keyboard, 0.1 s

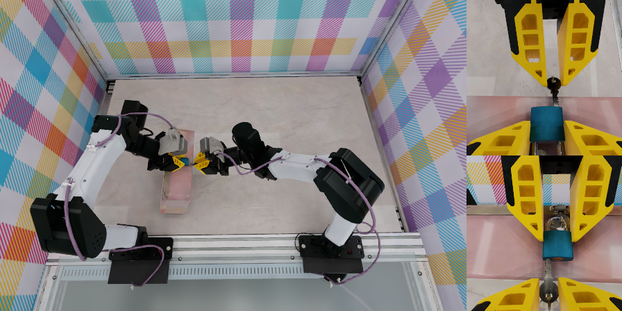R -117 732 346, -96 26 -8, -8 -1 100, 13. L -170 715 351, 68 74 1, 4 -1 -100, 24. Camera 913, -1 89 45, 100 1 0

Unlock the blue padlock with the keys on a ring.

R> x13 L> x24
